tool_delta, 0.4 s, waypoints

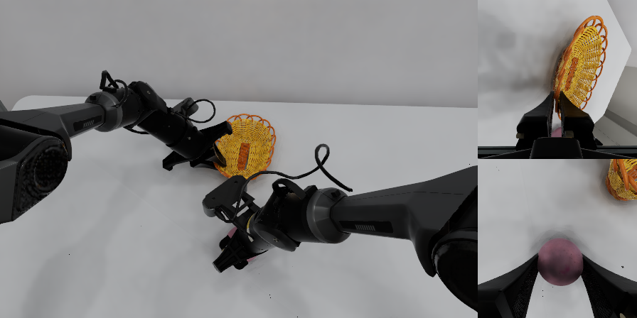R 9 608 280, -23 94 26, 75 0 66, 57. L -42 597 451, 58 81 8, 80 -58 12, 8. Camera 636, 0 79 61, 100 0 0

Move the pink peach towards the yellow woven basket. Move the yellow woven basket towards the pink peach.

R500500500500500500533 L500500500500500500530
